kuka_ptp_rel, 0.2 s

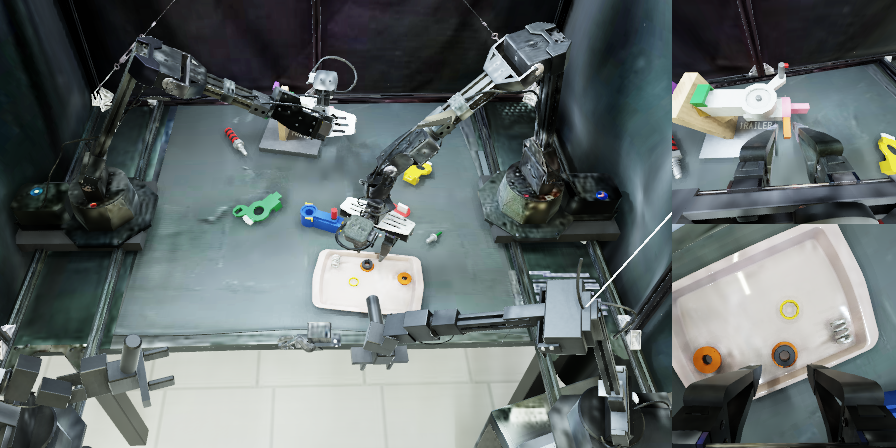R joints 14 11 29 16 39 -56, -130 -109 46, -22 13 -97, 50 86 0, 42. L joints 7 32 0 65 59 -109, 220 -22 100, 79 -16 -59, -19 -98 1, 22. Camera -883 -16 1017, 65 -2 -76, -2 -100 0

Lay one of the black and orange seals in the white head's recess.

R: PTP_REL {A1 0.18, A2 1.21, A3 0.17, A4 0.40, A5 -1.34, A6 -0.36}
R: GRIP(43.0)
L: GRIP(22.7)
